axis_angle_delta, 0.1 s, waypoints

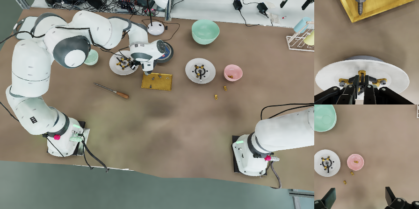R 521 -539 510, -2 0 -100, -3 -100 0, 88. L 476 216 58, 21 57 -79, -94 34 0, 13. Camera -230 -12 1044, 40 3 -92, 9 -100 1

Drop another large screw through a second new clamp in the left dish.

left position: 0.0 0.0 -0.6; rotation: -0.32 0.46 -0.83 0.3; gripper: 0.0
